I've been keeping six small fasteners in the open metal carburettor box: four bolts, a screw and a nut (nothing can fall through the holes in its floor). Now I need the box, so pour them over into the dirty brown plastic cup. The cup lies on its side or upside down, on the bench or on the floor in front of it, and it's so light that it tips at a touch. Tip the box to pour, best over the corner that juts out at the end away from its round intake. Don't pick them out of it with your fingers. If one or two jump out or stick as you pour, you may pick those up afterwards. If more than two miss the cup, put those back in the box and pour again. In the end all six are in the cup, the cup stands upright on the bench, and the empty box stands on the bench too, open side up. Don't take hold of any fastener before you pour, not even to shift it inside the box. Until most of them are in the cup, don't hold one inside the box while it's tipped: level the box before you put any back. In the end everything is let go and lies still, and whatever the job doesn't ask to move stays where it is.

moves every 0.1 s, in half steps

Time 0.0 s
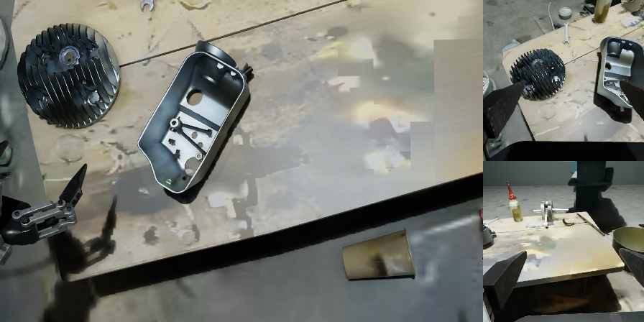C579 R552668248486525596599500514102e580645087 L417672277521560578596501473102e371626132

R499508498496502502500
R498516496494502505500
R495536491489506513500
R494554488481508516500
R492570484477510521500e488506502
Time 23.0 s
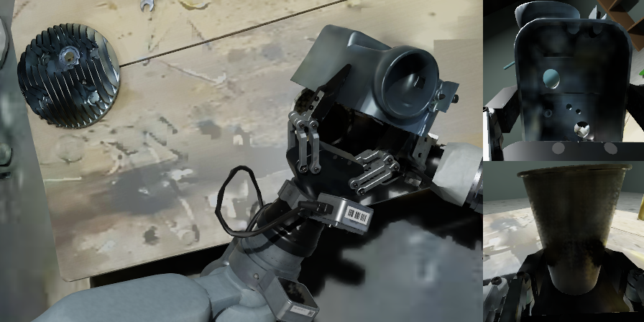C579 R492705290408512538538500592058e581646189 L512653290553467578574562475089e416607219

L488510481514502493490e483558473
L492510480514502493490e480564465
L481516485512498492490
L483510484513500491490
L488510481514502493490e495554469
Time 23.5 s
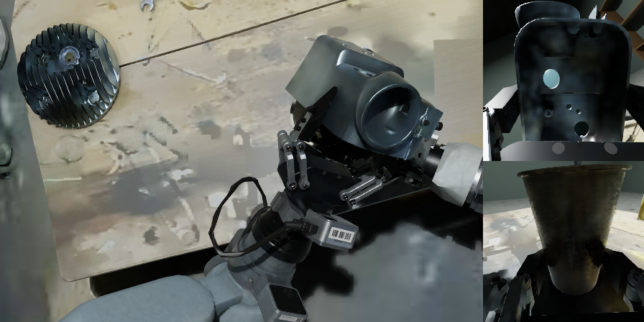C579 R492705290408512538538500592058e581646189 L510653285552452570579559482089e416619214

L491512482512502494490e490558463
L481514490508498494490
L484510490509498495490
L493508486509502495490e500540473
L496510484509502495490e498546465
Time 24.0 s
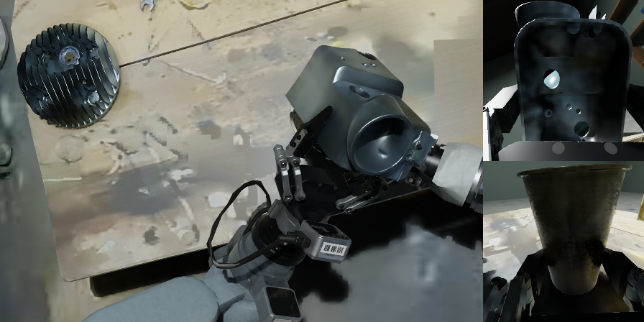C579 R492705290408512538538500592058e581646189 L509653281551442564581557486089e415629208

L487514493504498495490
L489510497504498495490
L499506494e500520482
L502508495e494516485
L497508499
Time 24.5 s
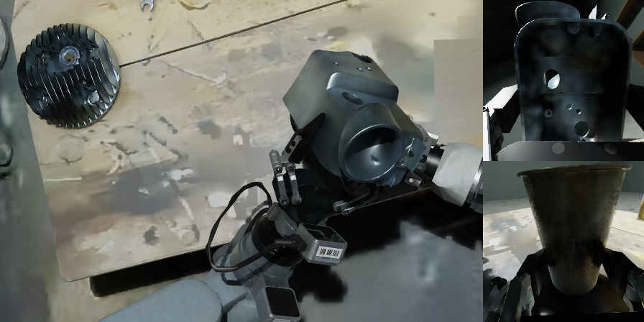C579 R492705290408512538538500592058e581646189 L507654280549439562583555488089e416634203

L497506499
L499506498
L499506498
L501506497
L501506497
L501506497
L499504498
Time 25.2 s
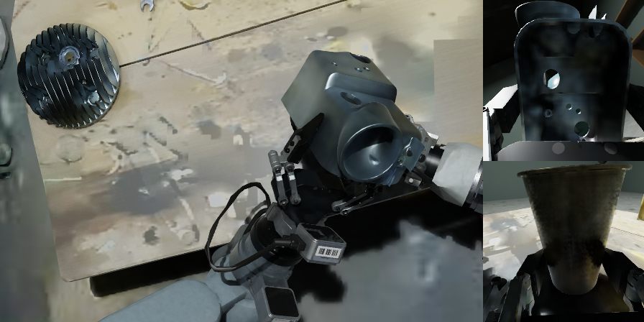C579 R492705290408512538538500592058e581646189 L507654280549439562583555488089e416634203

hold
hold
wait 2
R500500500501500502540
R500500500501500502540
R500498500500500500539
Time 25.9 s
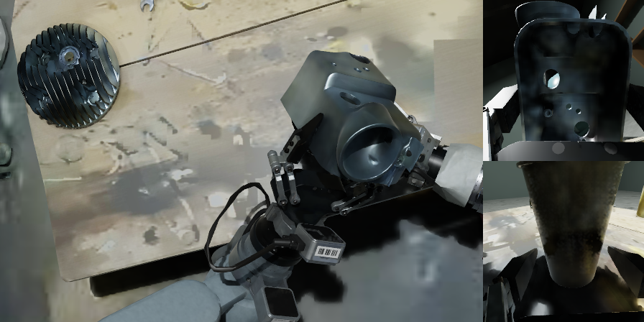C579 R493707290409513538539500592089e581647189 L507654280549439562583555488089e416634203

R493492499501500502520
R492490497501498502506
R492492497
R491490500
R492490502
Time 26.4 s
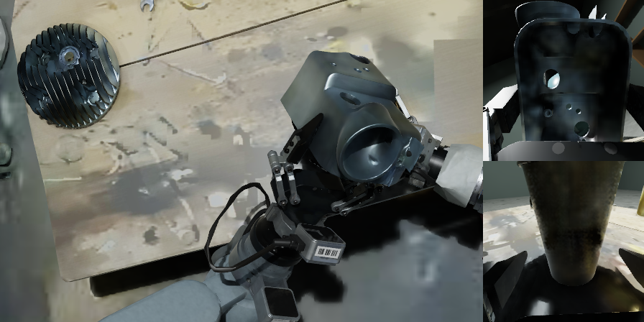C579 R493707290409514538538500592101e582646189 L507654280549439562583555488089e415634203

R496488500 L504496503496500502490
R499488498 L505492506494500505490
R512484492 L510476515487498509490e449486484
R520482487 L514466522479498511490e436478481
R530482484 L507456526472496510490
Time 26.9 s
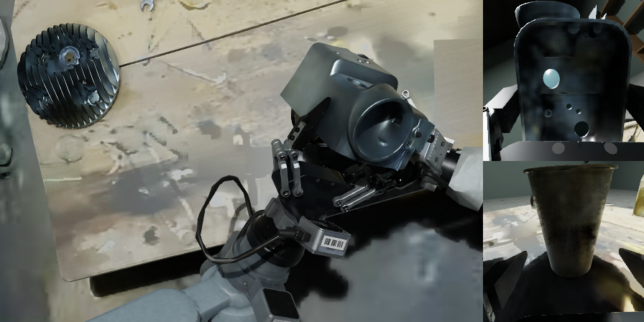C579 R498706288409514538538500592101e585646187 L508654284553454571577560481089e406630201

R531480482 L514452522470498511490
R533480481 L506454515469498509490
R533478481e527504470 L498464510468498508490
R529478483e523504470 L485478506466496504490
R528478485 L479482504467496501490e453466479
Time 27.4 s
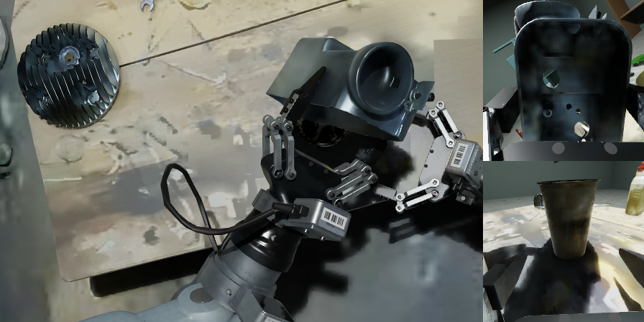C579 R508704284408514538538500592101e593646181 L506651289552485584573559465089e392618199

R520482487 L479486502467496501490e456470476
R513484491 L475486504468496503490
R500486496 L476482506468496503490
R495488498 L474480507468494503490
R492490497 L477480508468496503490
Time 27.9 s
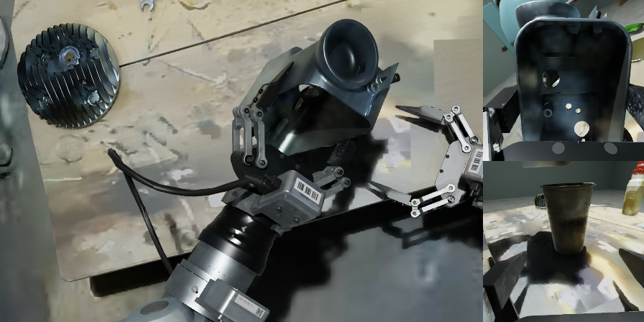C579 R511703282408514538538500592101e596645179 L498654290548518586573548450089e382609195

R493490499 L479482507470496502490
R493490499 L474482511470494502490
R493490499 L476484510468494503490
R494490501 L471490513469494505490
R494490501 L467498515471492504490e496482500
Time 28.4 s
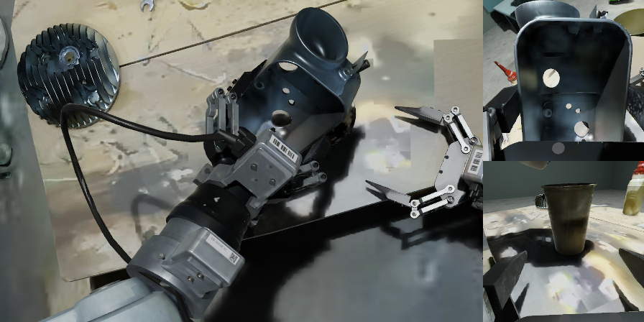C579 R511703282408514538538500592101e596645179 L491656290541547578574533441089e379601194

R494490501e494510492 L458520519470490507490e500486504
R494490501e492510493 L451534523470488507490
R494488501 L470516520484492504490
R493490499 L473516518486492503490
R492492497 L467534515475490504490e512470523
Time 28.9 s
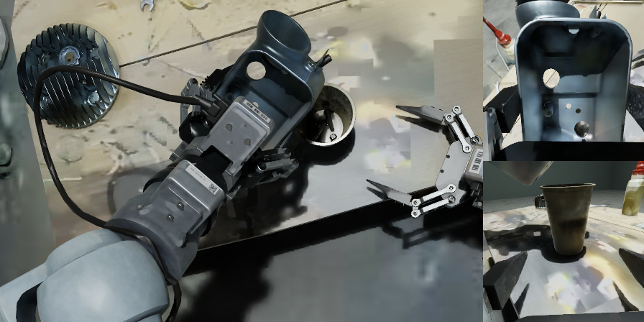C579 R512702282409513538538500592101e595646178 L482666291533567566577521440089e380599195

R492492497 L469526518482492505490e509462522
R493490499 L465524523483492507490
R491490500 L461542516474490507490
R491490500 L468532517482492505490
R493490499 L465528520482492505490e518462527
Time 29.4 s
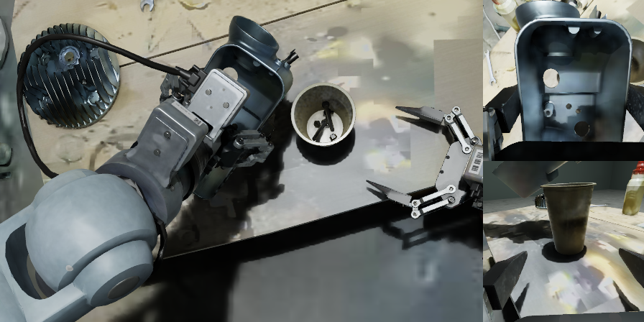C579 R512703282409513538538500592101e595646178 L473676293525581553580513442089e383594201

R493490499 L461542516474490507490e528452537
R491490500 L462528522484492508490
R493490499 L458528524481490507490
R493490499 L460542514471490506490e552428548
R493490499 L462528522483492507490
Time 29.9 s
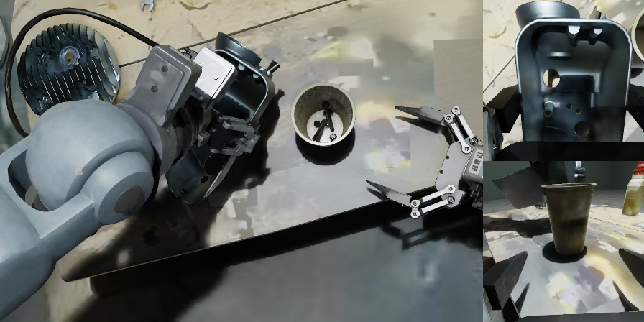C579 R511702282408513538538500592101e595646178 L466687294518592535584504446089e392582210

R494490501e493508495 L449528528487490509490
R494490501e493508495 L457542518479490507490e568448544
R494492501 L468532517484494508490e565452538
R493494499 L464524526495496507490
R493496499 L476528519496496505490
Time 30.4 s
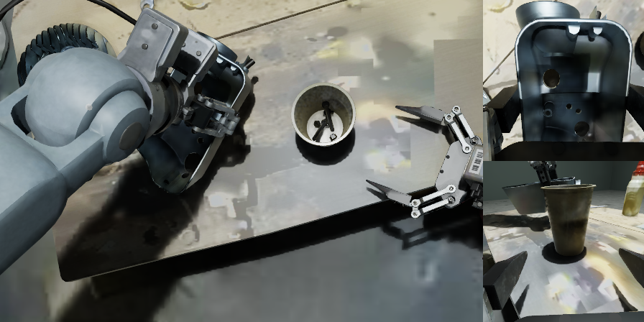C579 R511702282408513538538500592101e594647177 L458696296512597523586501450089e403574217

R493494499 L484534508493496504490e537498519
R494494501 L492526506494498501490e539488518
R496494500 L489514513
R496494500 L490508516
R496494500 L498510510
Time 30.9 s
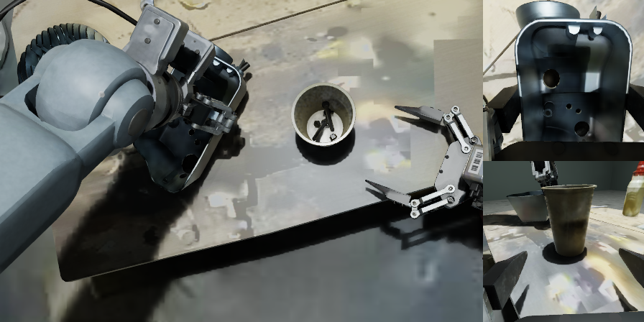C579 R511702282408513538538500592101e594647177 L456702297511597520587500451089e409574220

R496494500 L502514504e532482513
R496494500 L500514504e539476514
R496496500 L491504509
R496496500 L489502510
R496496502 L493504508e523484506
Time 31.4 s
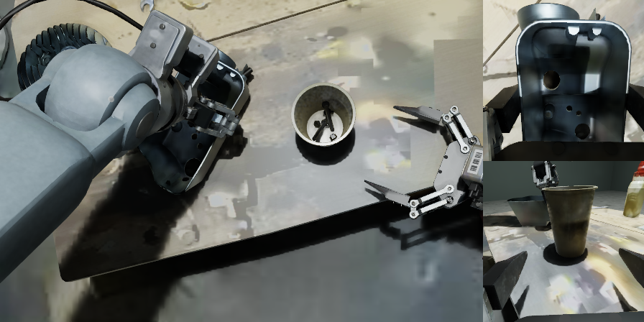C579 R511702282408513538538500593101e594647177 L457705296512597520587500451089e414572222

R498498501 L497504506503498501514e530480509
Re495508494 L495504503501500502513
Re495508494 L494504501501500502511
hold
hold
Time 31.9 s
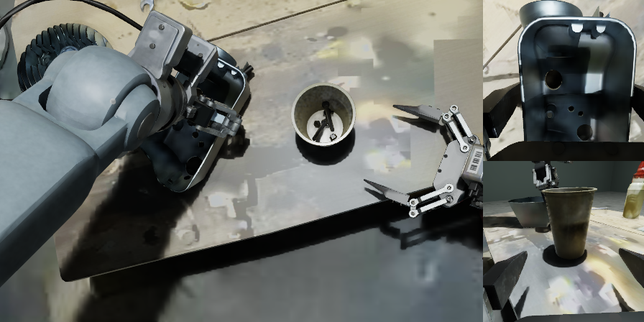C579 R511701282408512538538500593101e593648177 L456706297511597521587500452101e417570223

hold
L500490500
L499482498
L497458499
L494440497e504444491
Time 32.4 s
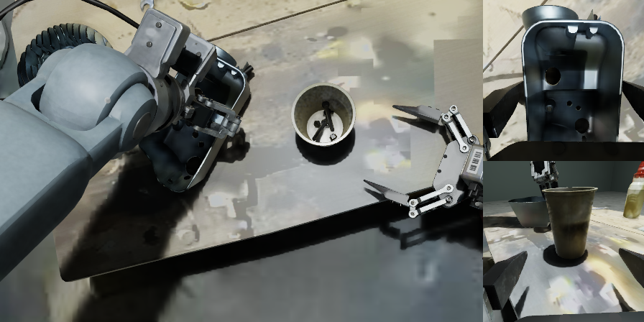C579 R511701282408512538538500593101e593648177 L456701296511597520588500452101e416566222

L495430498e510434488
L494432497
L495452496
L498470496
L498488496e517480498
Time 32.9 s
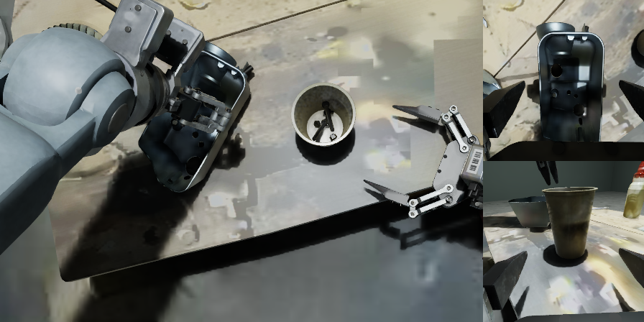C579 R511701282408512538538500593101e593648177 L456688296511597521587500452101e417555219

L497496499e519486502
L496498500
hold
hold
hold
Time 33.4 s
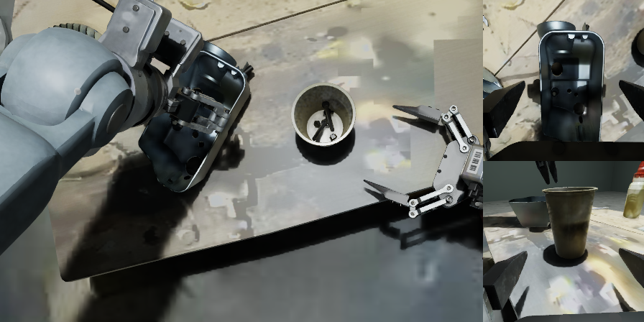C579 R511701282408512538538500593101e593648177 L456688295511597521587501451101e419553219

hold
hold
hold
hold
hold
